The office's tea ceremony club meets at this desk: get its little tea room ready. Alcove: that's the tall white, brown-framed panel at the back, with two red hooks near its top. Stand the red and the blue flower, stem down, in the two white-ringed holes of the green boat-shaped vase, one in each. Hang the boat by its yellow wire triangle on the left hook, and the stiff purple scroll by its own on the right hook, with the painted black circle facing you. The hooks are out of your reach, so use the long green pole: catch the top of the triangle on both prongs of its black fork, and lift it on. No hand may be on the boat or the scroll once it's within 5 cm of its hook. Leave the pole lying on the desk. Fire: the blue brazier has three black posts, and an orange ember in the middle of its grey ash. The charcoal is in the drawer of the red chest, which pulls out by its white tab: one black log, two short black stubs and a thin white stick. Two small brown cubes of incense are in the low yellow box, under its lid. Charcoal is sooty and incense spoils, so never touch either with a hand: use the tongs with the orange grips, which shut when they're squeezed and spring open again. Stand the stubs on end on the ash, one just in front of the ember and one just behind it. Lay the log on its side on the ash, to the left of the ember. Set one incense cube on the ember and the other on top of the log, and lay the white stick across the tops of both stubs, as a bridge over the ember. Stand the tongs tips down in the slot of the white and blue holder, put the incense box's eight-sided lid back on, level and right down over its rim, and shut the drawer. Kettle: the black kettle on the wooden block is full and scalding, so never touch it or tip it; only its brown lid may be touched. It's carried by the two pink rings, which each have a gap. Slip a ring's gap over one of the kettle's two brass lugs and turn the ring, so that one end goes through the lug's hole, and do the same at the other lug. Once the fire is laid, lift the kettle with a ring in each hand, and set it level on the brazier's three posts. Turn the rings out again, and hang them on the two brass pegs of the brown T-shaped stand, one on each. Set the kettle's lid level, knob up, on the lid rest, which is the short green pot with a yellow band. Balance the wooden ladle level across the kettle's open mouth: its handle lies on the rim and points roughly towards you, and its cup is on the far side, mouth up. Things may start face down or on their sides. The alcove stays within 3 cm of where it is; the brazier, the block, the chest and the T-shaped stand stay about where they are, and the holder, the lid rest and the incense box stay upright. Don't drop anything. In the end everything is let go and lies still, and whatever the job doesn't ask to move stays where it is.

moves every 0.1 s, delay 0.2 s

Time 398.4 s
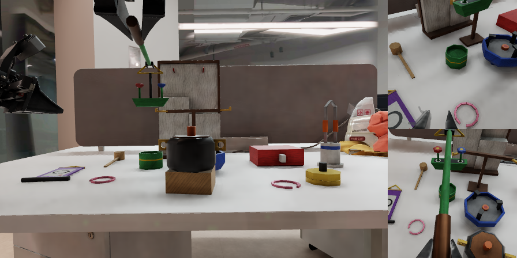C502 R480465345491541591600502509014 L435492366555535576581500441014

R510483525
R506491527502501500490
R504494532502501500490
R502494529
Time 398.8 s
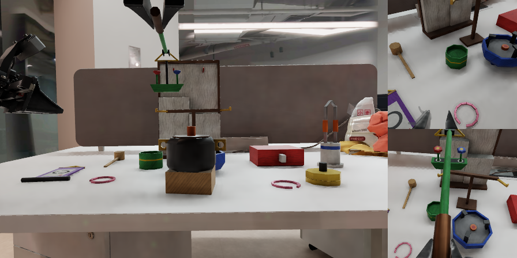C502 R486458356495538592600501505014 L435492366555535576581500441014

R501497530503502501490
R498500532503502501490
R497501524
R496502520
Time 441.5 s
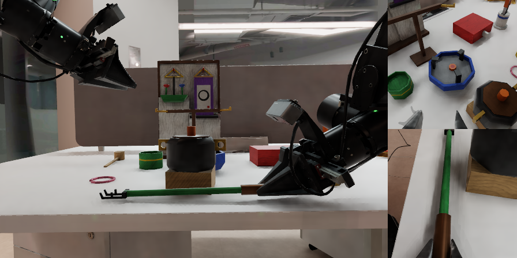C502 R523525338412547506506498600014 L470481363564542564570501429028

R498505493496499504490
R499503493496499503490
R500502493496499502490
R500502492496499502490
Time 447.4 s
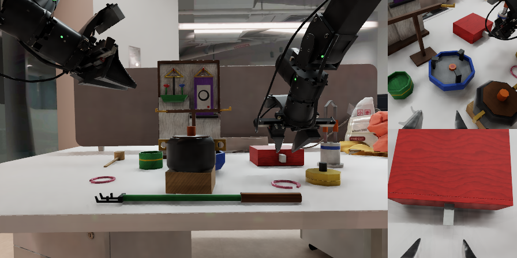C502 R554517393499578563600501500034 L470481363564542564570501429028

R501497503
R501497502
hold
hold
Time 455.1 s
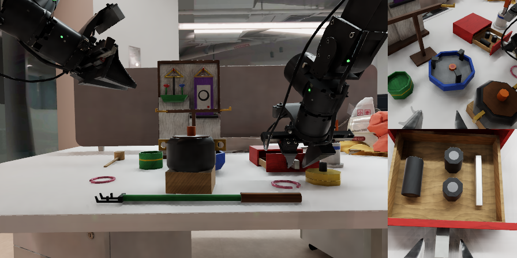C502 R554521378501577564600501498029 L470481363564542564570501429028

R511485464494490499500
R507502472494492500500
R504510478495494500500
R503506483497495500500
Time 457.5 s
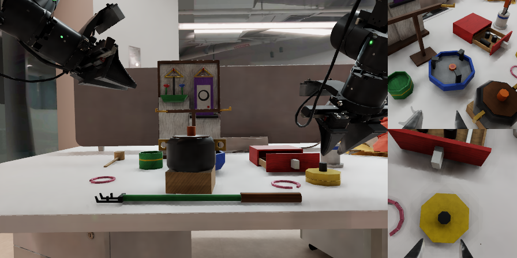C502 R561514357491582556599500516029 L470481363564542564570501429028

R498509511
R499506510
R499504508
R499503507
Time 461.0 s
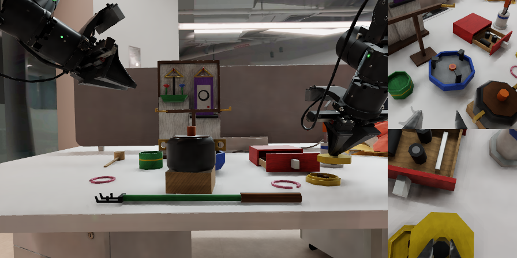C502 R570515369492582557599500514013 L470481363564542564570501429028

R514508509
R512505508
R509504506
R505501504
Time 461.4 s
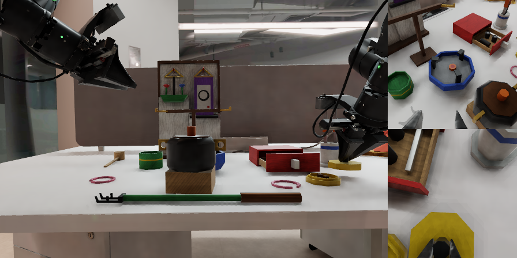C502 R576519372491583555599501515013 L470481363564542564570501429028

R502503502
R500505501
R500508501
R500509500
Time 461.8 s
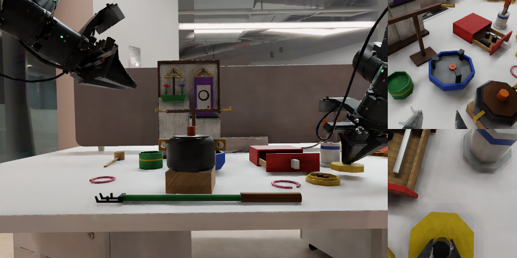C502 R578520373491582556599501515013 L470481363564542564570501429028

R501508500
R501505500
R500503499
R500502499
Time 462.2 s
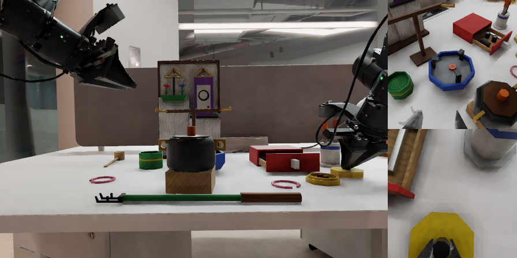C502 R578523374491582556599501515013 L470481363564542564570501429028

hold
hold
R500501499500499500521
R500501499500499500521
R500501499500500500515
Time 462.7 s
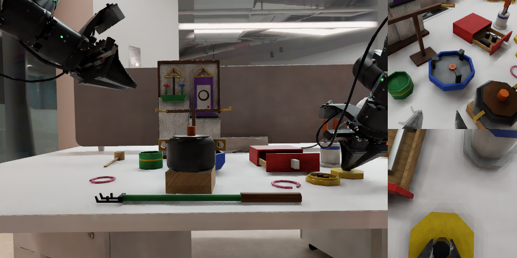C502 R578524374491582556599501516015 L470481363564542564570501429028

hold
hold
hold
hold
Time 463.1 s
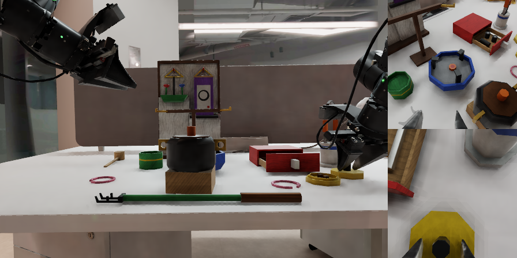C502 R578524373490582556599501516032 L470481363564542564570501429028

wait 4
R503486496
R505473492501500500500
R508464509504501500511
R509462529506501501511
R510463539506501502513
R510466538505501502508
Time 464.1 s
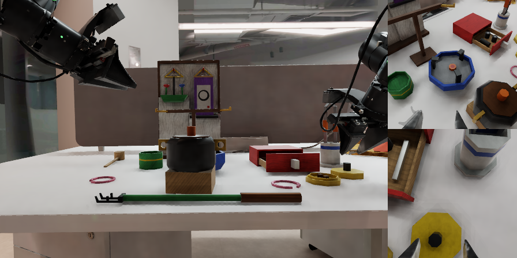C502 R581514376492580560599499515039 L470481363564542564570501429028

R509467537505501502505
R508466537506501502500
R505480522503500502500
R501495506
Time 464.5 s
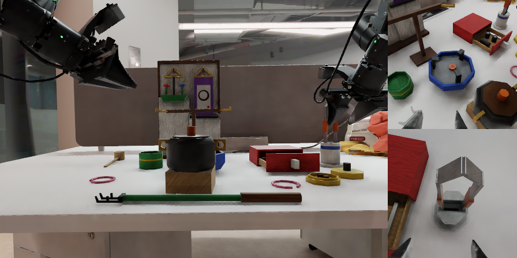C502 R585499392492573567599499513050 L470481363564542564570501429028

R499503498
hold
hold
hold
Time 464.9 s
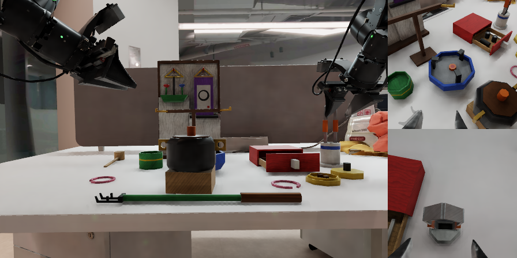C502 R586496396491572568599500513050 L470481363564542564570501429028

hold
hold
R500505506
R499510510
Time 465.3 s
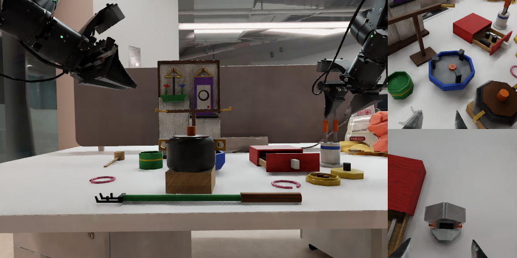C502 R586496396491573568599500514050 L470481363564542564570501429028

R499512511
R499508510
R499504509
R499502507
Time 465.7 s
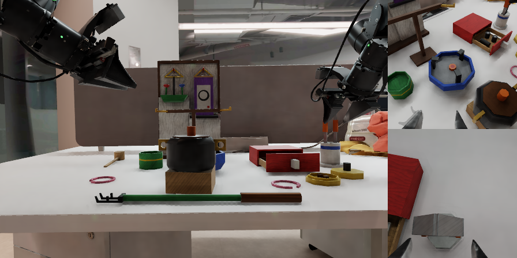C502 R586500398490573567599501513050 L470481363564542564570501429028

R499502507
R499503507
R499504507
R499504507
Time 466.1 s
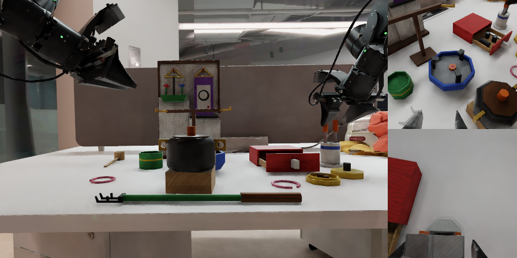C502 R586502401490573568599501513050 L470481363564542564570501429028

R500501505
R500499503
R500498502
R500498502
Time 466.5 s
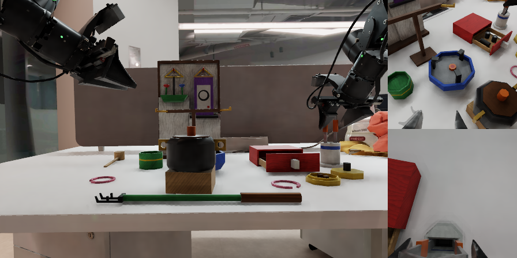C502 R586504402490573567599501513050 L470481363564542564570501429028

hold
hold
hold
hold
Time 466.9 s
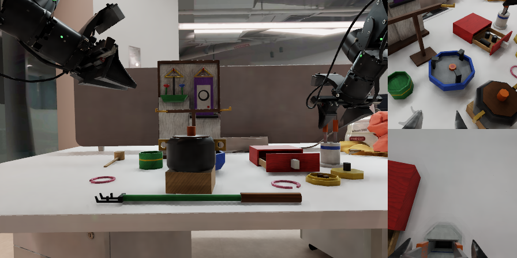C502 R585503402491573568599500513050 L470481363564542564570501429028

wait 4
R500500500500500500479
R500500500500500500479
R500500500500500500488
hold
hold
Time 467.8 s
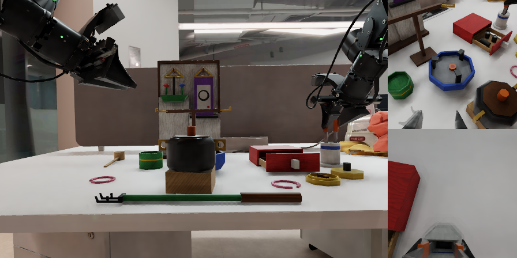C502 R586503403491573568599500513032 L470481363564542564570501429028

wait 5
R500484500
R500468499
R499458498
R499453496
R485471491499498500500
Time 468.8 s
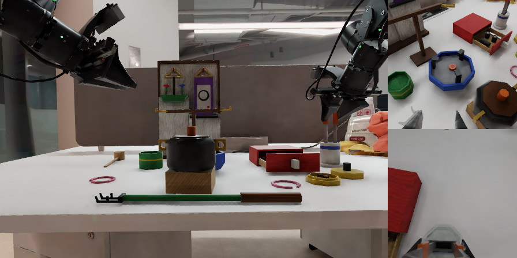C502 R586497403491573568599500513032 L470481363564542564570501429028

R471491485499497500500
R461503483498496500500
R475501490
R480501492501498500500
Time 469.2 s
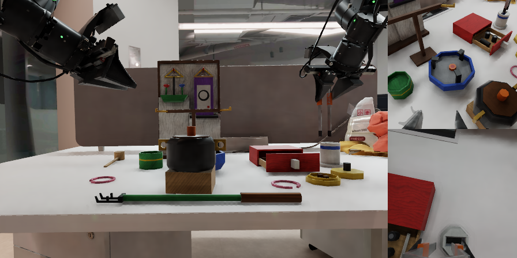C502 R578487400489573568599500516032 L470481363564542564570501429028

R477506490501498500500
R471509489500497500500
R475505492501497501500
R483504494
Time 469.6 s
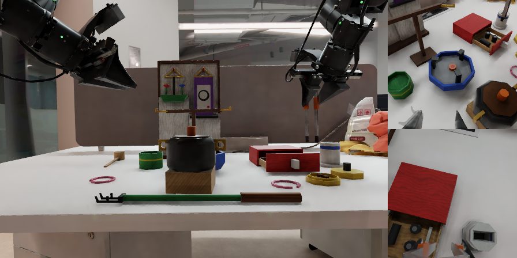C502 R568490396487574566598500519032 L470481363564542564570501429028

R488505495
R489505496501499500500
R489503496
R492502497
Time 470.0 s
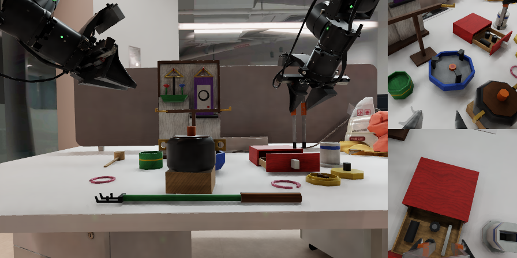C502 R561493394485573566598501522032 L470481363564542564570501429028

R494501497
R494501497
R495501497500499500500
R494501497
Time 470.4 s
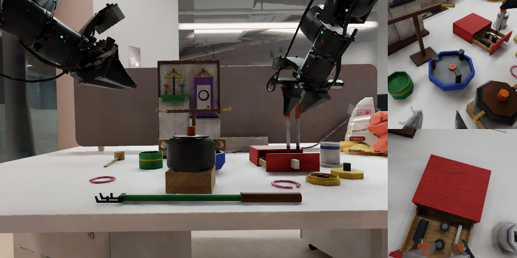C502 R557495393483573566597501523032 L470481363564542564570501429028

R496502497
R498501498
hold
R500497500
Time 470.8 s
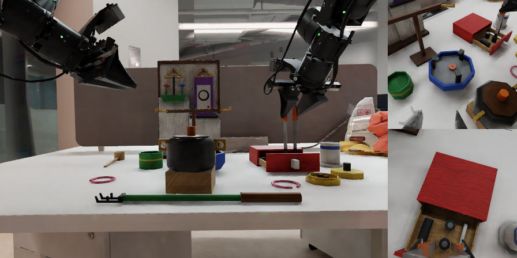C502 R555496392483573566597501524032 L470481363564542564570501429028

R500498499
R500498499
hold
hold
hold
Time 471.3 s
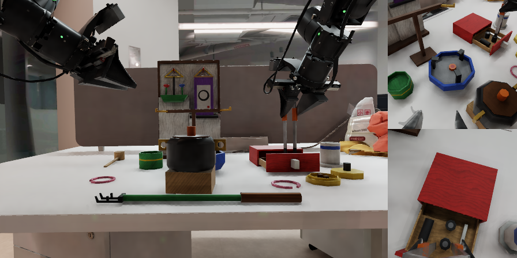C502 R555496392483573566597501524032 L470481363564542564570501429028

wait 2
R500501500502501500500
hold
R500501501
R501502500502501500500
R501504500
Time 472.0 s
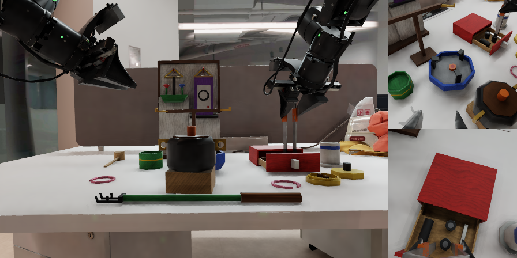C502 R555496392483572567597501523032 L470481363564542564570501429028

R500506500
R500506501
R500509500
R500511500
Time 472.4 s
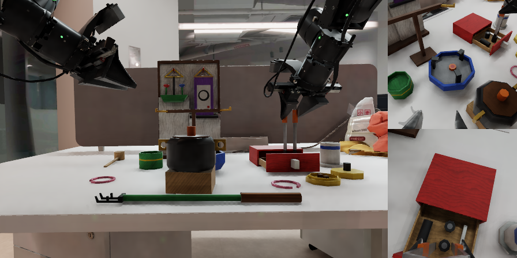C502 R555497392484571568597500523032 L470481363564542564570501429028

R500511500
R500511500
R501512500
R501513500
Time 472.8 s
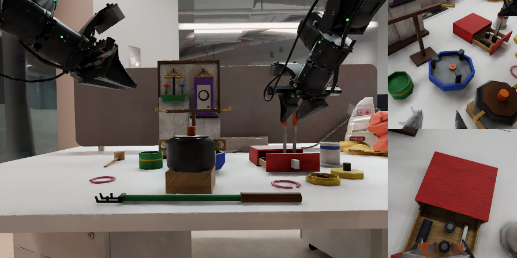C502 R555499392484571569597500523032 L470481363564542564570501429028

R501510500
R500507500
R500505500
R501505500
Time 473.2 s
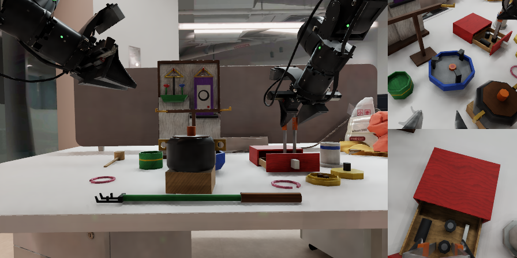C502 R555501392484571569597500523032 L470481363564542564570501429028

R501506500
R501506500
R501504499
hold
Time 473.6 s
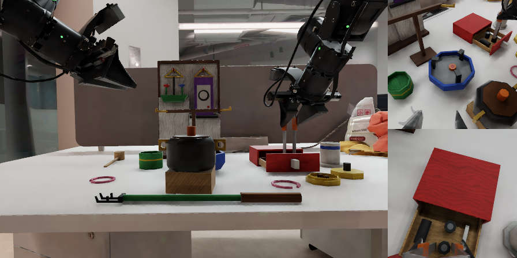C502 R555502392484571569597500523032 L470481363564542564570501429028

hold
R500500500500501499495
R500500500500500499505
hold
